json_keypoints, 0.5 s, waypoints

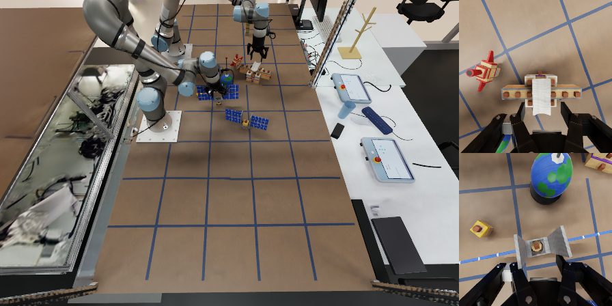R 356 -197 83, 10 18 -98, 99 -15 7, 63. L 615 68 151, 1 1 -100, 92 -38 1, 68. Camera 434 -1131 991, -1 49 -87, 100 -1 -1
{"right": {"points": [344.2, -218.9, 199.9, 315.2, -191.0, 79.4, 397.4, -203.2, 85.6]}, "left": {"points": [614.0, 67.0, 270.6, 655.7, 51.1, 150.9, 574.8, 84.4, 150.3]}}

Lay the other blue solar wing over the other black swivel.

{"right": {"points": [344.2, -218.5, 193.0, 335.1, -193.4, 74.2, 376.8, -199.5, 77.2]}, "left": {"points": [615.5, 67.9, 271.0, 656.4, 51.1, 151.0, 575.1, 85.7, 150.9]}}
